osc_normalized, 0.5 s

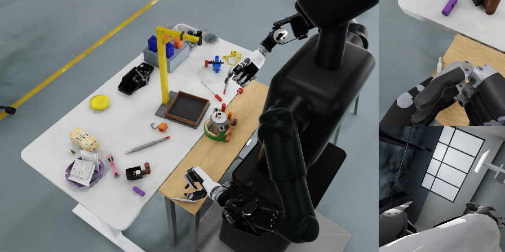R 306 -22 318, 5 96 27, 39 23 -89, 74, tips -14 98 193, -13 194 199, -26 128 150, -48 134 143, -69 139 137. L 215 356 54, 39 44 -81, 59 -79 -15, 24, tips 57 133 191, 60 180 201, 60 135 146, 80 139 136, 101 145 128. Camera -145 775 1143, 40 -48 -78, -77 -64 0

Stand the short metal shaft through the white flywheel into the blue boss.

[0.000, 0.000, 0.000, 0.000, 0.000, 0.000, -0.63, 0.000, 0.000, 0.000, 0.000, 0.000, 0.000, 0.000, 0.000, 0.000, 0.000, 0.000, 0.000, 0.000, 0.000, 0.000, -0.078, 0.008, -0.081, 0.006, -0.098, 0.075, 0.39, 0.000, 0.000, 0.000, 0.000, 0.000, 0.000, 0.000, 0.000, 0.000, 0.000, 0.000, 0.000, 0.000, 0.000, 0.000]
